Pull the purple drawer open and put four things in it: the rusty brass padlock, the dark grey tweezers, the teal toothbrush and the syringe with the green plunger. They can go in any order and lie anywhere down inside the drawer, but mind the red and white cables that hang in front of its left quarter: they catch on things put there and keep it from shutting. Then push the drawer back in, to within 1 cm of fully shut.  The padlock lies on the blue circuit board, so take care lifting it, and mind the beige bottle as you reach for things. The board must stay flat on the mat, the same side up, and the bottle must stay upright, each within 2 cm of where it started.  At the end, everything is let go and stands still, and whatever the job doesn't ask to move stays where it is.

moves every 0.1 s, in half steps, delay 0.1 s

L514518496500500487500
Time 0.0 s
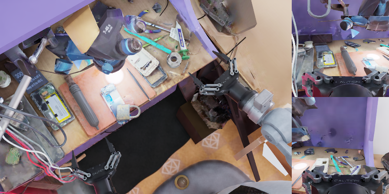C575 R539732341434524572573499568102e647714217 L457742280462530587592500540101e496704127

L526538494502498471500
L531556494502496462475
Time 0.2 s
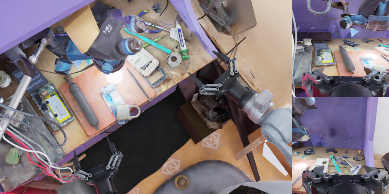C575 R539732341434524572573499568102e647714217 L460744280464533587591493540101e497704127

L531564496502498458475
L531570501501498455460
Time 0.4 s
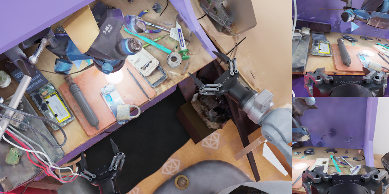C575 R539732341434524572573499568102e647714217 L463750280468537588589479541088e500705127

L524572506501496455473
L521576516503496456460
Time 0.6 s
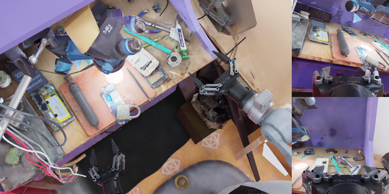C575 R539732341434524572573499568102e647714217 L466756280473540588585467541071e501706128

L518582521502498458471
L516580525500498462476
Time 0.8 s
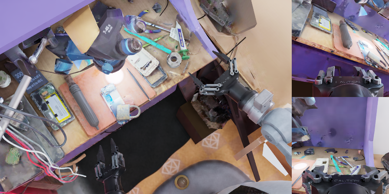C575 R539732341434524572573499568102e647714217 L469765282480543588576450541041e503711131

L512572525500498466489
L511556522502500476495
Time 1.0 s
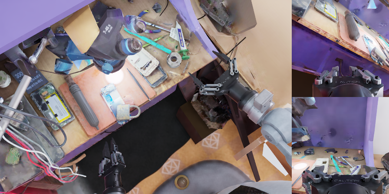C575 R539732341434524572573499568102e647714217 L471772285486545588568440542027e504714135

L506546514501500482500
L505526507499500490500
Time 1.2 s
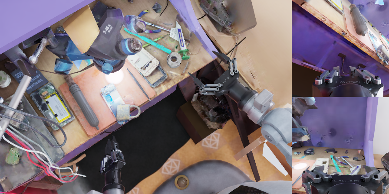C575 R539732341434524572573499568102e647714217 L471777287489545588563435541024e504717138

L501508503
L504500502
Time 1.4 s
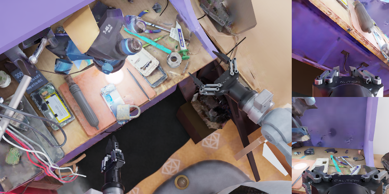C575 R539732341434524572573499568102e647714217 L471779288490546588562433542024e504718139

hold
hold
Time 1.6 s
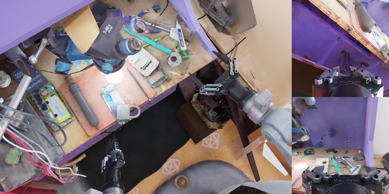C575 R539732341434524572573499568102e647714217 L472779288491546588562433542024e504718139

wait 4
L495498509
L492494519
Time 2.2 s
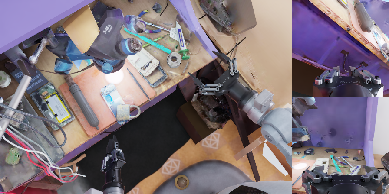C575 R539732341434524572573499568102e647714217 L472779288491546588562433542024e504718139

L490496519
L490502515
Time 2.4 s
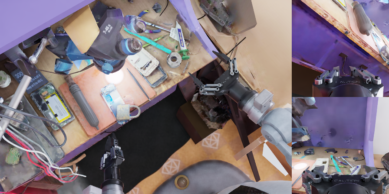C575 R539732341434524572573499568102e647714217 L471778290491546588562433541024e503719141

L492504511
L493504510
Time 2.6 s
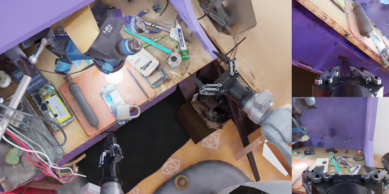C575 R539732341434524572573499568102e647714217 L470778292491546588562433541024e502720143

L497504505501500498476
L497504501500500500476
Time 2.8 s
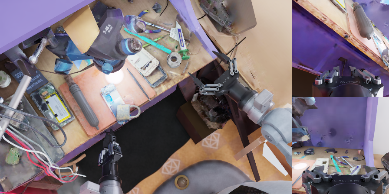C575 R539732341434524572573499568102e647714217 L469778293491546588562433541019e502721144

L500502500500500500486
L500502500500500500495
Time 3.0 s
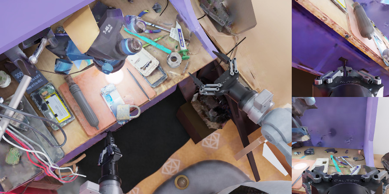C575 R539732341434524572573499568102e647714217 L469778293491546588562433541006e502721144

L498502499500500500495
L498502499500500500495
L515502476
L530502453
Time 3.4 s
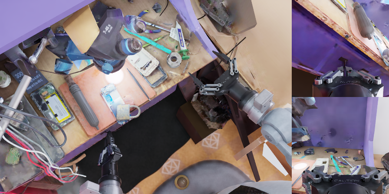C575 R539732341434524572573499568102e647714217 L469778292491546588562433541006e502720143

L550502425
L556500412
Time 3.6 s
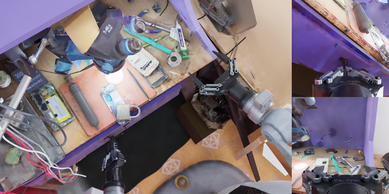C575 R539732341434524572573499568102e647714217 L473778287490545589562433541006e505717138

L560502405
L559500407
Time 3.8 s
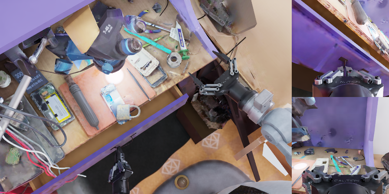C575 R539732341434524572573499568102e647714217 L479778278490545589562433541006e508711131

L559500407
L558502409
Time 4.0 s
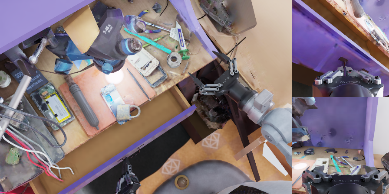C575 R539732341434524572573499568102e647714217 L485778268490546589562433541006e512703124

L554502416
L549502422
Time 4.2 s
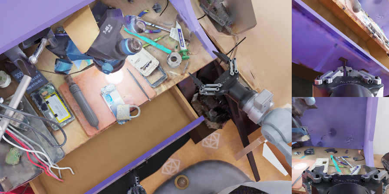C575 R539732341434524572573499568102e647714217 L491778259490546589562433541006e515696119

L537502440
L528502456
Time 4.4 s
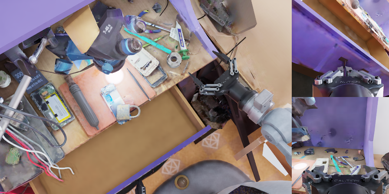C575 R539732341434524572573499568102e647714217 L496778252490546588562433541006e517690115

L511500479
L505502491
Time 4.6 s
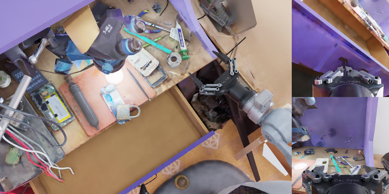C575 R539732341434524572573499568102e647714217 L498778249490546588562433541006e518687114

hold
hold
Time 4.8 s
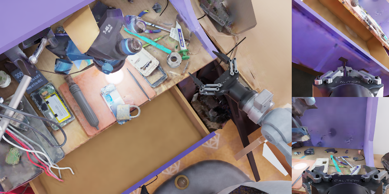C575 R539732341434524572573499568102e647715218 L499778248490546588562433541006e518687114

R463502493490500497500
R425502487480502496500
R392490478479500498500e443558564
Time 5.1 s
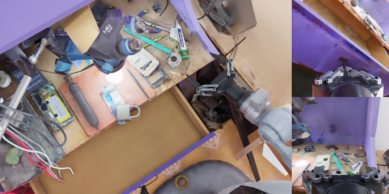C575 R535735340436530570574501567102e645717220 L499778248490546588562433541006e518687114

R378494473479500498500e430560576
R370500467480496496500
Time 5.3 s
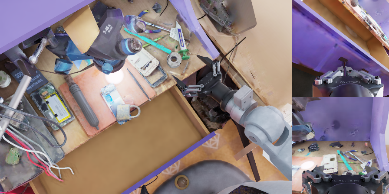C575 R524735338437537568575505566102e637723225 L499778248491546588562433541006e518687114

R370504464480496499500
R374508464481496497500e470528679
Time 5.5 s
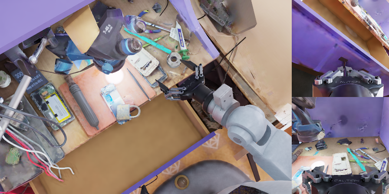C575 R515735335437542565574508566102e630728230 L499778248491546588562433541006e518687114

R377516459484492491500e469514701
R379518460489488487500e436502677
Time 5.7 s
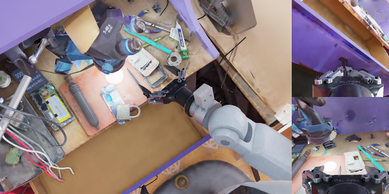C575 R499737330437549560574515565102e625732250 L499778248491546588562433541006e518687114

R376516456491484488500
R385518456492478485494
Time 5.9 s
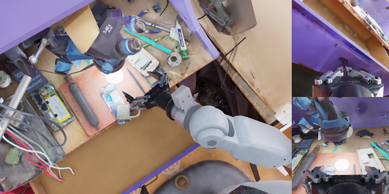C575 R487739325437555555572515568102e618732267 L499778248491546588562433541006e518687114

R388520451490472481494e409454653
R413516462494468477489e425426669
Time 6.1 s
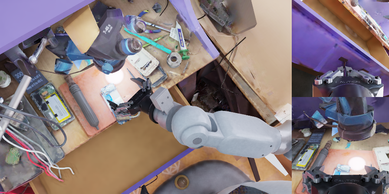C575 R475742319435561546566515574099e609729280 L499778248491546588562433541006e518687114

R433510473500464475492
R462506482503462477489
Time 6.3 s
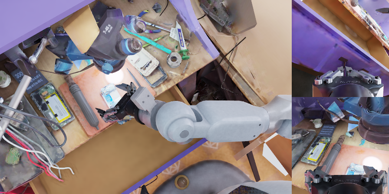C575 R466744313435568535557512581092e601722296 L499778248491546588562433541006e518687114

R483504486504462480492e477370635
R507502492505460482489e497356623
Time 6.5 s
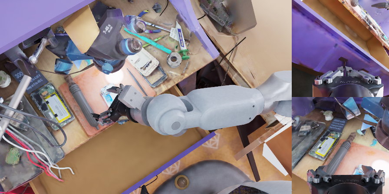C575 R463745310436573526546509589086e598710310 L499778248491546588562433541006e518687114

R520498497507460483492
R544502499506460485492
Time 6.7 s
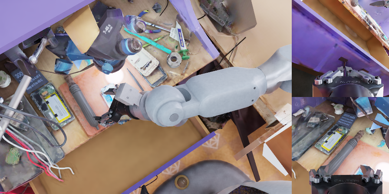C575 R463745308438576517532505595080e598696322 L499778248491546588562433541006e518687114

R557502495505458487500e533354565
R572502498507460490500e551378544
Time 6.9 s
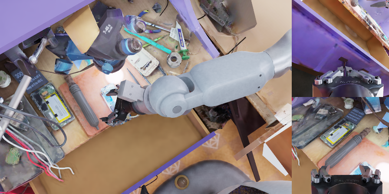C575 R468746306440579508517504598075e600683329 L499778248491546588562433541006e518687114

R574500497506464497500
R571508491504474497500
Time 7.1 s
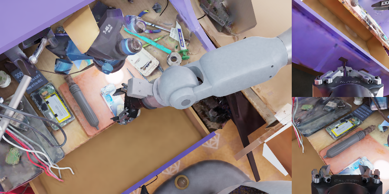C575 R475746306441580501503501600074e606672333 L499778248491546588562433541006e518687114

R560508489503482499500e545448506
R531502489500488500500e520458506
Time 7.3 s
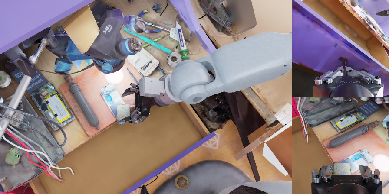C575 R482747305441581497495500600074e612668333 L499778248491546588562433541006e518687114

R511498501
hold
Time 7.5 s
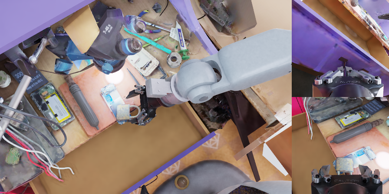C575 R484747304441581495491500600074e614664334 L499778248491546588562433541006e518687114

hold
hold
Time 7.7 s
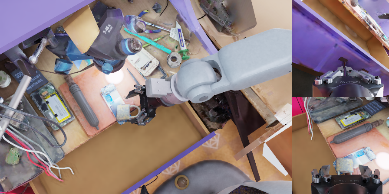C575 R484747304441581495491500600074e613664334 L499778248491546588562433541006e518687114

R497514501501500498495
R492524502500500500495
R488534501500500500491
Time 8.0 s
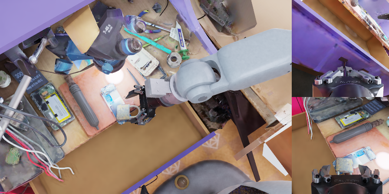C575 R484748304442581495491500600071e613664334 L499778248491546588562433541006e518687114

R489538499500502500494e467480507
R488532496e463468510
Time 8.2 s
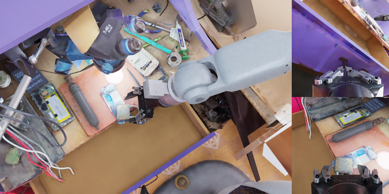C575 R483751304441581495491500600067e611664334 L499778248491546588562433541006e518687114

R493522505
R495512504500500500460
